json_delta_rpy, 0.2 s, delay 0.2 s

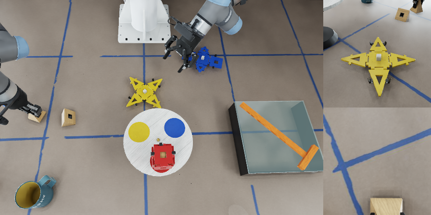R 500 -444 37, 0 0 -100, -38 -93 0, 37. L 322 112 88, 45 -55 -71, -78 -63 0, 88. Camera 846 8 819, -41 7 -91, 5 100 5

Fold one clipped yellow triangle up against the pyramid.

{"right": {"position": {"x": -8.3, "y": 45.2, "z": 25.0}, "rotation": {"roll": 0.0, "pitch": 0.0, "yaw": -3.0}, "grip": 0.00}}
